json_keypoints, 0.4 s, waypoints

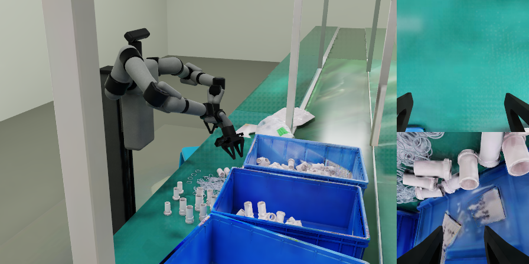R 495 -74 120, 45 -31 -83, 58 82 1, 39. L 309 176 140, 1 -1 -100, -1 100 -1, 89. Camera 894 -1727 848, -31 89 -34, 94 33 0
{"right": {"points": [440.5, -36.0, 220.1, 478.1, -97.6, 119.8, 511.9, -49.7, 120.2]}, "left": {"points": [308.0, 176.4, 260.3, 308.4, 230.0, 139.9, 309.7, 121.1, 140.7]}}

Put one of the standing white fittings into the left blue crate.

{"right": {"points": [455.3, -39.1, 143.1, 493.9, -100.1, 42.8, 526.6, -51.2, 42.9]}}
